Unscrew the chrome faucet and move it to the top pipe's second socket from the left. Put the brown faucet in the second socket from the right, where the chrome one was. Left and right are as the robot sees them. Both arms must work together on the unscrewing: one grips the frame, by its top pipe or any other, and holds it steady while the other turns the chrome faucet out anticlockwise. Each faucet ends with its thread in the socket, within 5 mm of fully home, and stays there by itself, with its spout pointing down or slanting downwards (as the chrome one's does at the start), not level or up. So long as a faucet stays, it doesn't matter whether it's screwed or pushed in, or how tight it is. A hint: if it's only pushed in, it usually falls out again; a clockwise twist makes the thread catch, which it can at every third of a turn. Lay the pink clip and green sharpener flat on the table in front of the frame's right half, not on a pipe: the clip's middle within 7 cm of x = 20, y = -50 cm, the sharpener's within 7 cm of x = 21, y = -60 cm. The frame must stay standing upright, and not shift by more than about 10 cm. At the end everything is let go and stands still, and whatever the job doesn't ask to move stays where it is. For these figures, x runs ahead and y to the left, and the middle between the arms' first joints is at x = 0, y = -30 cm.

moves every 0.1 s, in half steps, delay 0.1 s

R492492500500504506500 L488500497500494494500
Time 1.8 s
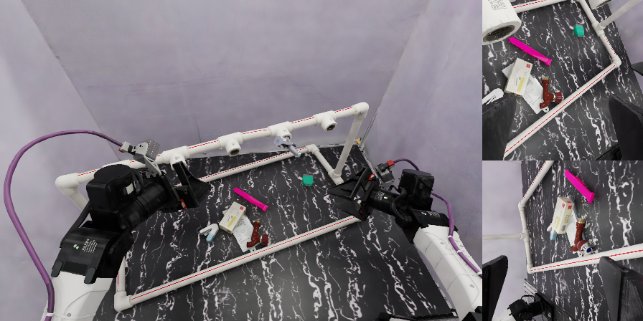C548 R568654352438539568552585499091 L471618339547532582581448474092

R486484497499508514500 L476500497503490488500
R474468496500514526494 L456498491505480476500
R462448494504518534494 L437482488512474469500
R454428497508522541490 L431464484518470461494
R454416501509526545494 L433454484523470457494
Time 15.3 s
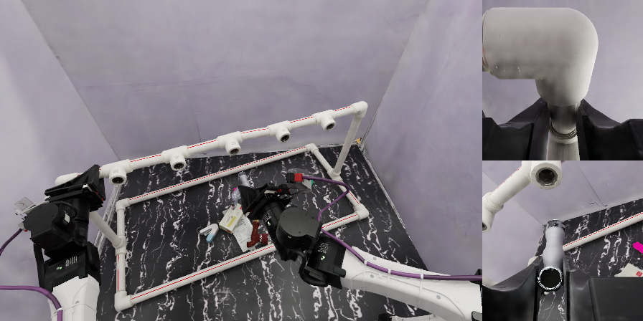C548 R498624341465495594574560531019 L405616351468498595502400498024

R430466472507508512490 L500514498494500494490
R430468472507508512490 L502514498494500494490
R430470470505508510490 L502514498494500494490
R428468470505506512490 L502514500494500494490
R428470470505506510490 L500514500494500494490
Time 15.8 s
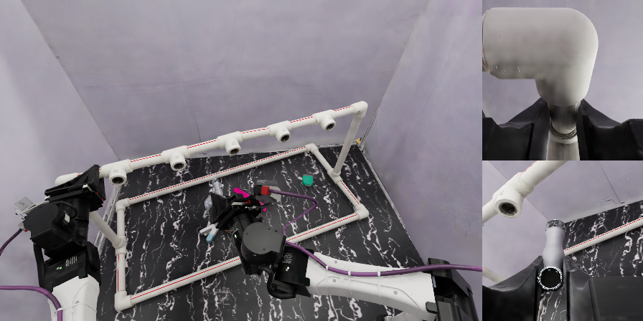C548 R483623335466492594574560532019 L405616351468498595502400498024

R429472478505506510490 L500514498494500494490
R435474486506506508490 L502514498494500494490
R444474493504504508490 L500514498494500494490
R458476493504504508490 L500514498494500494490
R474474504502502508490 L500514500494500494490
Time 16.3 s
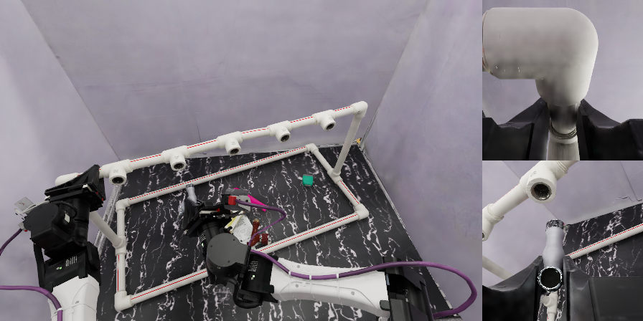C548 R468623332467490594573560532019 L405616351468498595502400498024

R485474511502502506490 L502514500494500494490
R491474517 L502514500494500494490
R495478518 L500514498494500494490
R495484520 L500514498494500494490
R495488522 L502514500494500494490
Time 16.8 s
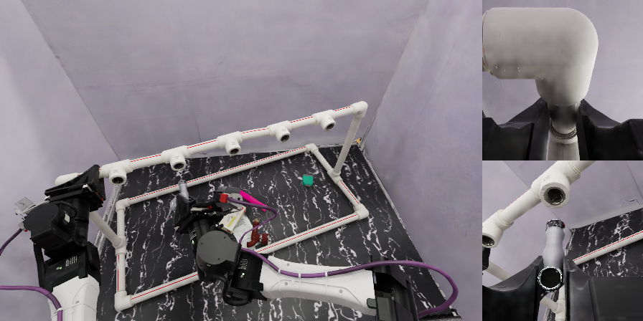C548 R464620334469488594571562532019 L405616351468498595502400498024

R493490522 L502514500494500494490
R491492517 L500514498494500494490
R491492509 L502514498494500494490
R492492504 L502514498494500494490
R492492500 L502514500494500494490
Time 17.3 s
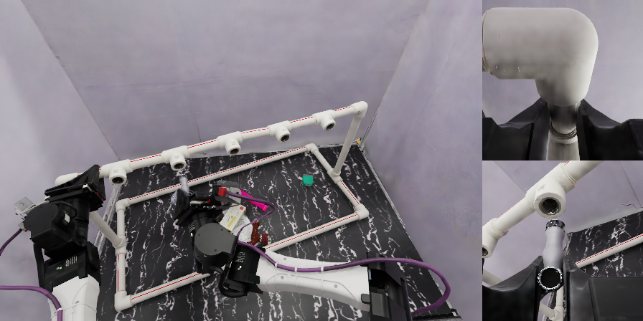C548 R464620337471488595573562530019 L405616351468498595502400498024

R494490500 L500514500494500494490
R494490500 L500514498494500494490
R496492500 L500514498494500494490
R498492500 L502514500494500494490
R498492502 L502514500494500494490
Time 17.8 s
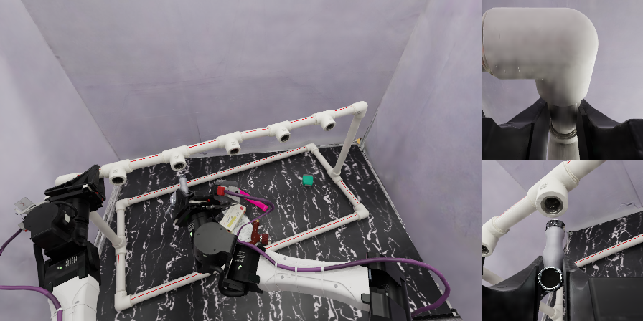C548 R464620337470488595573561531019 L405616351468498595502400498024

R498492500 L502514500494500494490
R498492500 L500514498494500494490
R498492500 L502514498494500494490
R498492500 L502514500494500494490
R498492500 L500514500494500494490
R498492500 L500514498494500494490
R500492502 L502514498494500494490
R500494500 L502514498494500494490
R500496500 L500514500494500494490
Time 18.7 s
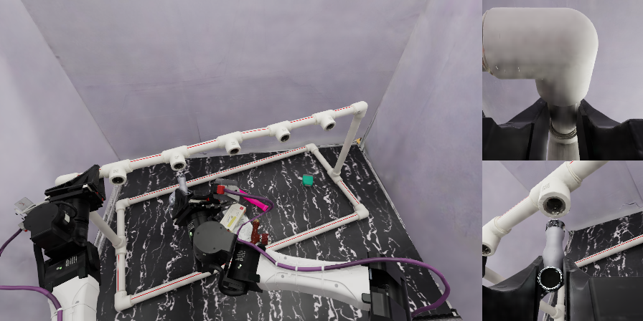C548 R463620337469488594572562532019 L405616351468498595502400498024

L500514500494500494490
R502496500 L502514498494500494490
L500514498494500494490
L502514498494500494490
L502514500494500494490
L500514500494500494490
L500514498494500494490
L502514498494500494490
R500496504 L502514498494500494490
R500496506 L500514498494500494490
R497494514 L502514500494500494490
R495494520 L502514498494500494490
R491496523 L500514498494500494490
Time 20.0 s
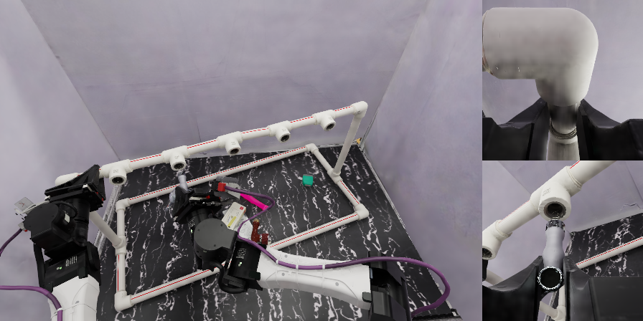C548 R463618339469488594572562532019 L405616351468498595502400498024

R489502523 L502514498494500494490
R487510517 L502514498494500494490
R485512515 L500514500494500494490
R485510515 L502514500494500494490
R487508515 L502514498494500494490
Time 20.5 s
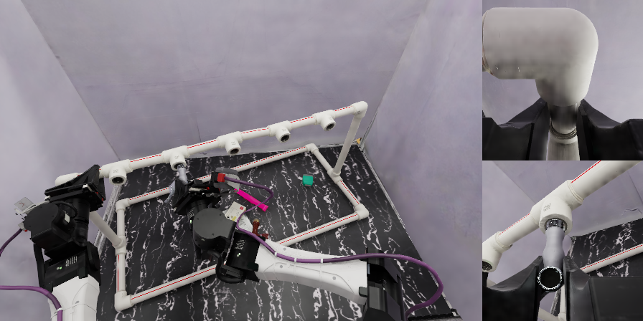C548 R463616343469488594571563531019 L405616351468498595502400498024

R489510511 L502514498494500494490
R492510506 L502514498494500494490
R492510502 L502514500494500494490
R494508502 L502514500494500494490
R496508502 L502514500494500494490
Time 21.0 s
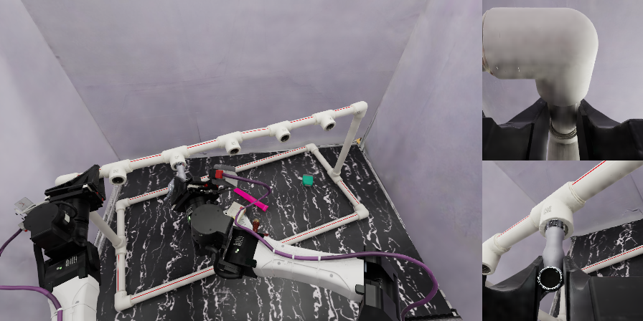C548 R462617344469488594572562532019 L405616351468498595502400498024

R496508502 L502514500494500494490
R496508502 L502514500494500494490
R496508502 L502514500494500494490
R496508502 L502514500494500494490
R496506502 L502514500496500496490
R496506502 L502514500496502496490
L502514502496502496490
L500512502496502496490
R502494500 L500514502496502496490
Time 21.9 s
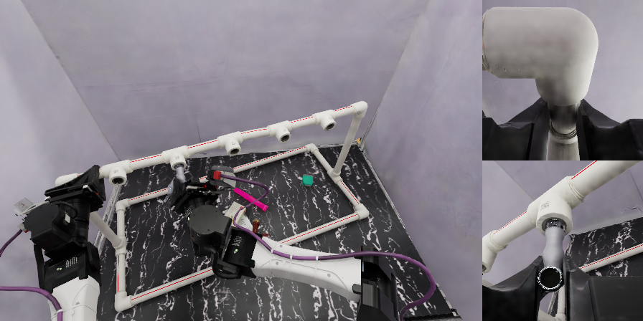C548 R461618344468489594572562532019 L406616351468498595502400499024

R502494500 L500512502496502496490
R502496500 L500514502496502496490
L500512502496502496490
L500512502496502496490
R502496500 L500512502496502496490
R502496500 L500514502496502496490
L500512502496502496490
L500512502496502496490
L500514502496502496490
L500512502496500496490
L500512502496502496490
R500496502 L500512502496502496490
R500496504 L500512502
R500494508 L500512502
R497498512 L500514502496502496490
R497496516 L500512502
R497494516 L500512502
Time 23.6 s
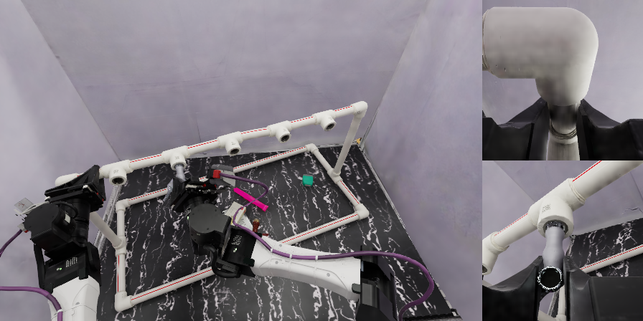C548 R461618345469489594572562531019 L406616351468498595502400499024

R497494516 L502512502
R497494514 L502512502
R500500500 L502512502
R500500500500500500490 L502512502
R502500498 L502512502
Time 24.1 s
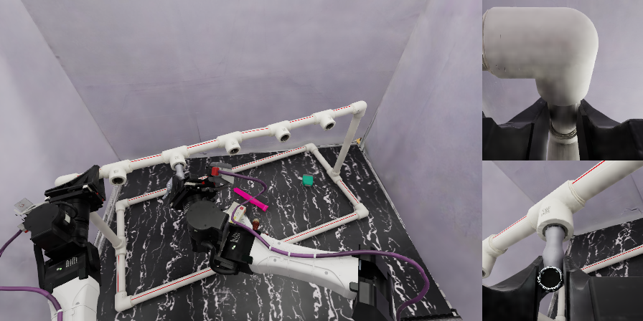C548 R460618346469489594573561531019 L405616351467498595502400499024

L502512502
R502500500495498516490 L502512502
R502500502490496529490 L504512502496502496490
R502500502480492567490 L504512502496502496490
R502500500470488596490 L502512502
R502500500463482620490 L500512502
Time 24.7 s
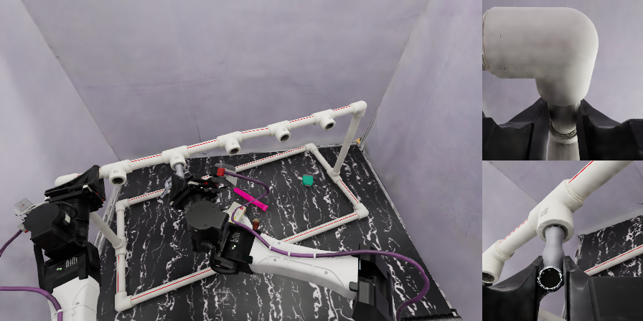C548 R460618346470489595561574528019 L405616351467498595502400499024

R504500498460480630490 L502512502
R504500498458478634490 L500512502
R504500498458478636490 L500512502
R504502498456476638490 L502512502
R504502498455476642490 L502512502
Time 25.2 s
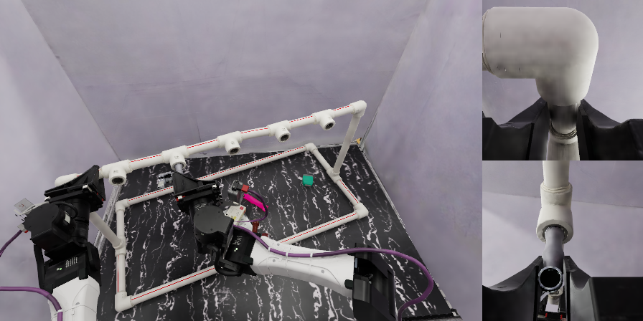C548 R460617347471489595485599507019 L405616351467498594502400499025

R504502492469472612490 L502512502
R505502486485468585490 L502512502
R505504486497472556490 L502512502
R503504486500478536490 L502512504
R503504486499486522490 L502512504
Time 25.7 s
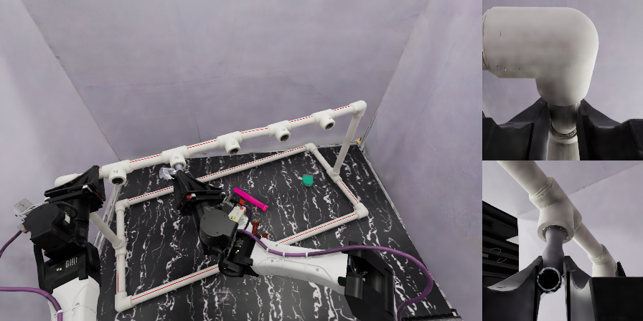C548 R461617347465485593444582492020 L405616350467498594502400499025

R503504486499492516490 L500512504
R503504488497494512490 L500512504
R505504488497494512490 L502512504
R505506490497494512490 L502512504
R505506490497494512490 L502512504
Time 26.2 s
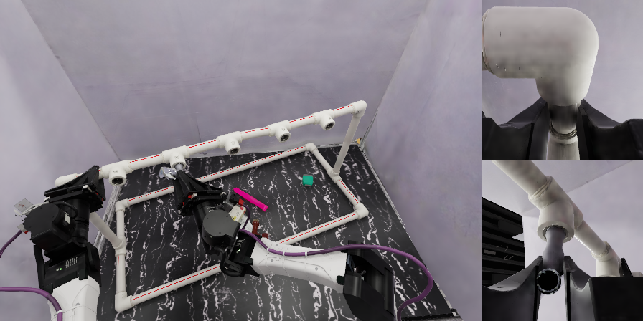C548 R461617347464484592441580491020 L405616350467498594502400499025

R505504490499494510490 L502512504
R505506490499494510490 L500512504
R505506488499494510490 L500512504
R503506488497496510490 L502512504
R503504488497496510490 L502512504
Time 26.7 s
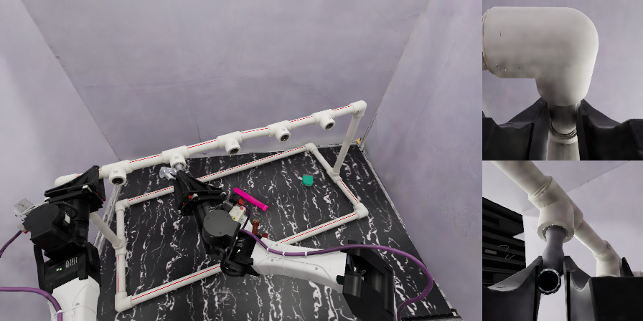C548 R461617347463484592441580491020 L405616350467498594502400499025

R505504490497496510490 L502512504
R505504490497496510490 L500512504
R506504492497496510490 L502512504
R506504492497496510490 L500510504
R504504492497496510490 L500512504
R505504490497496510490 L500512504
R505504490497496510490 L502512504
R505504490497496510490 L502510504
R505504490498496508490 L500512504
R505506490498496508490 L500512504
R504504492498496508490 L500512504
R504504492498496508490 L502512504
R504504492498498508490 L502512504
R504506492498498508529 L502512504
R504504492498498508529 L500512504
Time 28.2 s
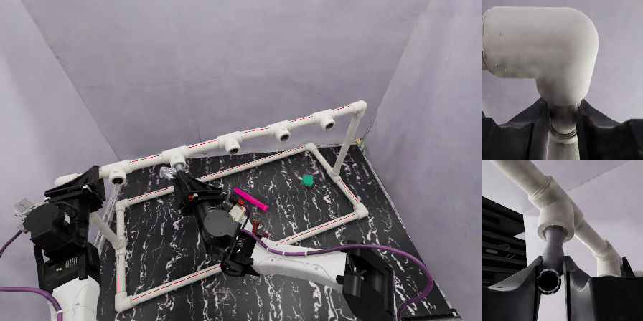C548 R461617347463483591440580490021 L405616350467498594502400499025

R504506492498498508526 L500510504
R500516494 L500510504
R498522494496498494500 L502510504
R498522494496498494500 L502512504
R498522494496498494500 L500510504
R505526478498500494500 L500510504
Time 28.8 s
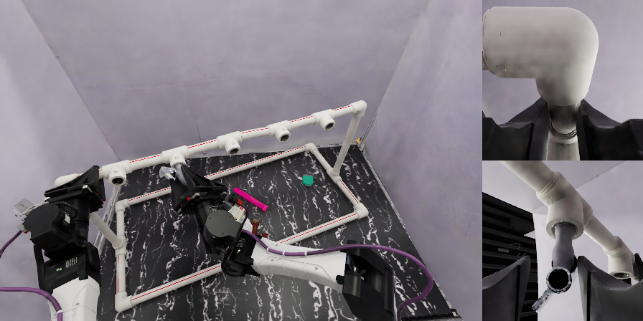C548 R461615346464481591435576490047 L405616350467498594502400499025

R512528463498500494500 L500510504
R524536439499498490500 L500510504
R537530420501498486500 L500510504
R543514426503498488500 L502510504
R547512453509496479500 L502510504
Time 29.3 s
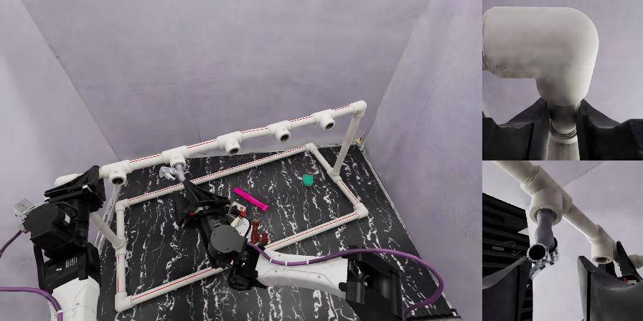C548 R463622338460483590437577487047 L405616350467498594502400499025

R545524479516492465500 L500510504
R544550497519488449500 L500510504
R538558502522482441500 L500512504
R532558504524478437500 L500494502496502498540
R526560500524474435500 L500476500496502498540
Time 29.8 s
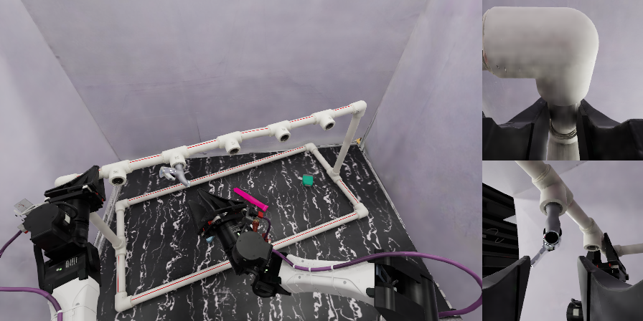C548 R473625336452482586449585489047 L405616350467499594501400499026

R522566493524472433500 L500476500496502500540
R520578493524472431500 L496442498509498517524
R521586491522472429505 L494438498513498523520
R523590491522472429505 L492432498516496529513
R525592489522472429505 L492420498520496531500
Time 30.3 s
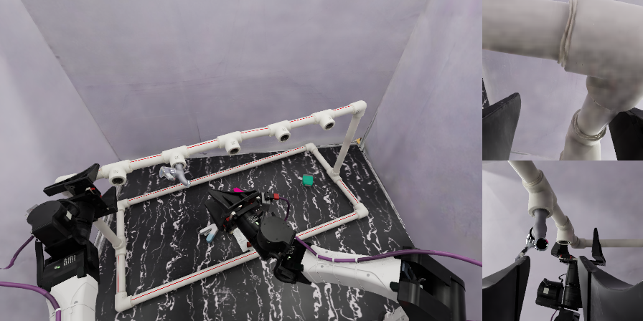C548 R480630339438486577474597497050 L407623351471514595486402510083

R527592490522472429500 L492418498522496533500
R529594490522472429500 L490418497522496533500
R531598490522470429500 L490418497522496533500
R533600490520470429500 L490418497522496533500
R535602490520470429500 L492418498522496533500
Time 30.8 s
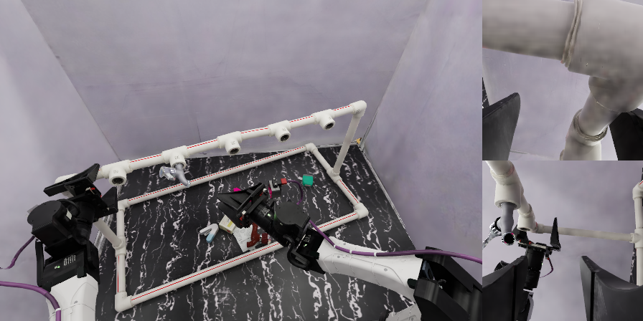C548 R485638341426497567504600508052 L407623351471514595485402510084

R537602492520470429500 L492418498522496535500
R538598496520470431500 L492418498522496535500
R540590504522470433500 L490418497522496535500
R537578512522470435500 L490418497522496535500
R535570522524470437500 L490418497522496535500
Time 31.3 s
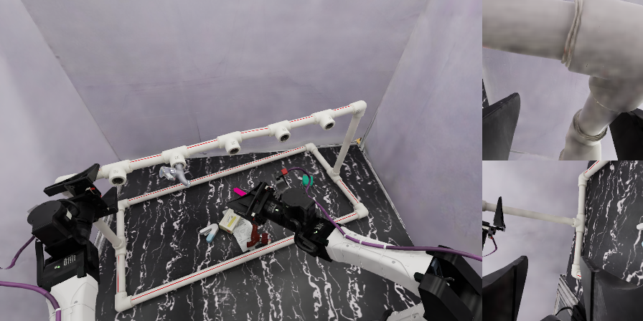C548 R493650344419517557534592521052 L407623351471514595485402510084

R534576528524470437500 L490418497522496535500
R536596534520470435500 L492418498522496535500
R540610534516470431500 L492420498520496533500
R542608535516468431500 L492420498520496533500
R542600533516468433500 L490420497520496533500
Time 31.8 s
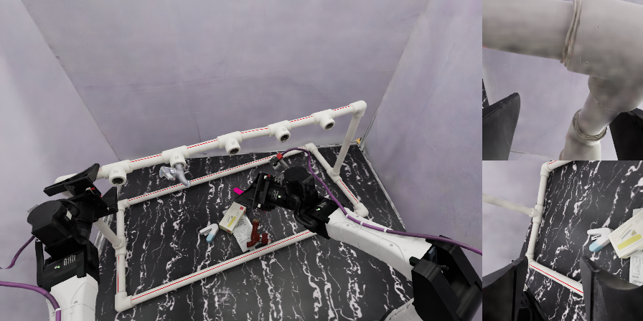C548 R499657355420534549556572540052 L407623351471513595485402509084

R544596531516468435500 L490424497520496533500
R546598529516468435500 L490426497520496533500
R550598529514468435500 L492426498520496533500
R552598529514468435500 L492426498520496533500
R554594531514468435500 L492426498520496533500
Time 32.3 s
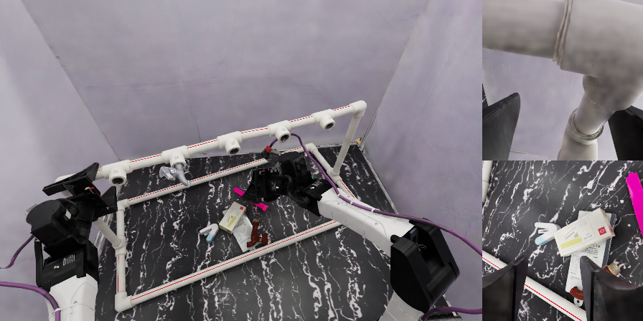C548 R504665364426550545567550555052 L407622351471513595485402509084

R556594529514468435500 L490426497520496533500
R558594532514470435500 L490426497520496533500
R560592534514472433500 L492428498520496531500
R560594534512474435500 L492434498518496529500
R556590529512476441500 L492434498518496529500
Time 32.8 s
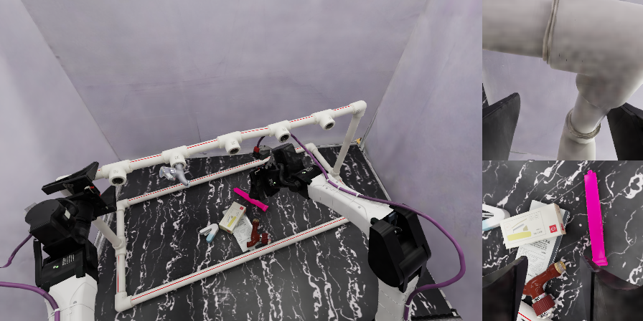C548 R509675373436565541568523570052 L407622351471512595487401509084

R551582521507478446500 L492434498518496529500
R539576510502484460500 L492434498518496527500
R526564506500488470500 L492434498518496527500
R518558501497492478500 L492436498518496527500
R514552499497494482500 L492436498518496527500
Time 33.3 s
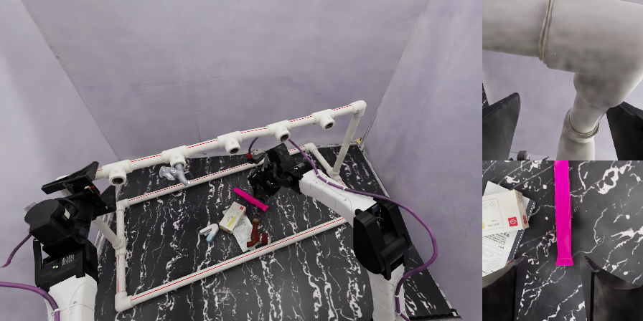C548 R513685379446574540564505577052 L407621351471512595488401509084

R510548499497494484500 L492436498518496527500
R508544498497494486500 L492438498518496527500
R506544500499494486500 L492438498518496527500
R504542502499496488500 L492438498518496527500
R506538500499496488500 L492438498518496527500
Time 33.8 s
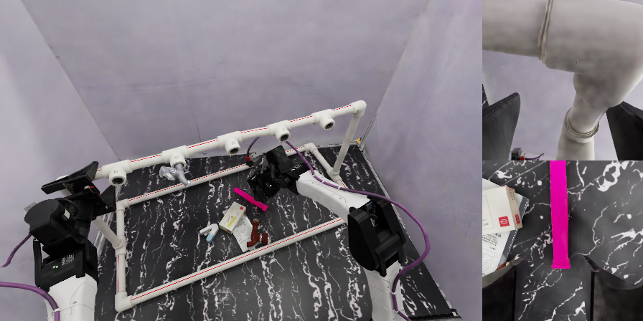C548 R513689379447575540564504577052 L407621351471512595488401509084

R508532498499496488500 L492438498518496527500
R508526498499496490500 L492438498519496525500
R508522496499496490500 L494446498517496521500
R508522496499496490500 L494460498513498515500
R508524496499496490500 L496472498509498511500
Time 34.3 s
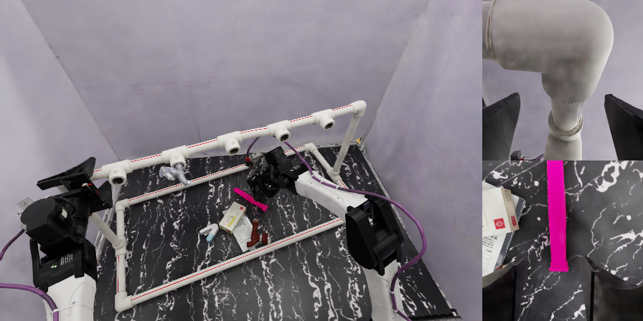C548 R513690380448575540564504576052 L407616351470506595495400504084

R508524496499496490500 L496476498508498508500
R508524494499496490500 L496478498508498508500
R508526494499496490500 L496478498508498506500
R508526494497496488500 L496478498508498506500
R510526495497496488500 L498478498508498506500
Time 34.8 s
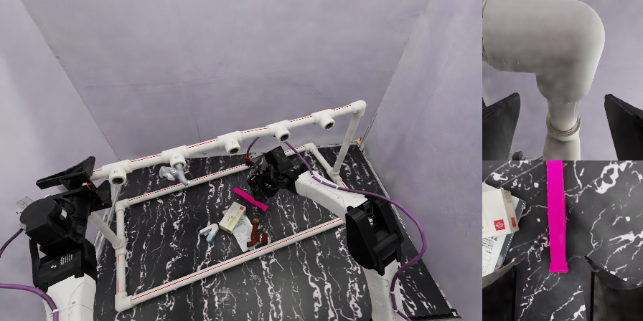C548 R513690380448575540564504576052 L407616351470505595497400504084

R510526493497496488500 L496478498508498506500
R513530489497496488500 L496478498508498506500
R513530489495496488500 L498478498508498506500
R513530489495496488500 L498478498508498506500
R513530489495496488500 L496480498508498506500
R513530489495496488500 L498478498508498506500
R513530489495496488500 L498478498508498506500
R513530489495496488500 L498478498508498506500
R509522489496496492500 L498478498508500506500
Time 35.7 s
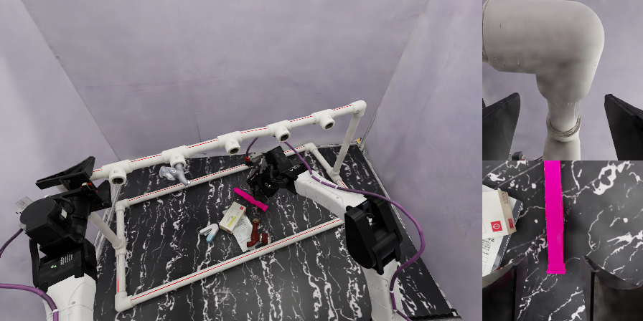C548 R513691381449576541564502577052 L406616351470505595497400504084

R507512490496496494500 L498480498508500506500
R502506492 L498480498508500506500
R502504492 L498482498508498504500
R500504492 L498484498506498504500
R500504494 L498486498506498504500
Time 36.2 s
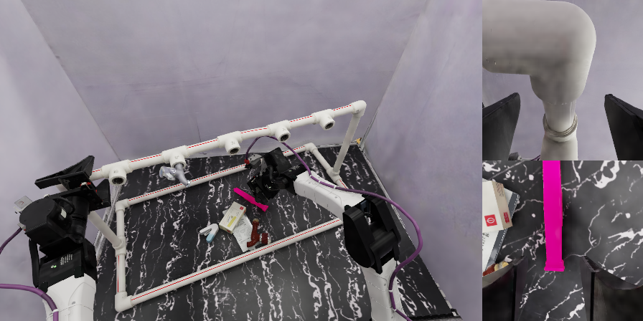C548 R514692380450577539563502577052 L406615351469503595498400503084

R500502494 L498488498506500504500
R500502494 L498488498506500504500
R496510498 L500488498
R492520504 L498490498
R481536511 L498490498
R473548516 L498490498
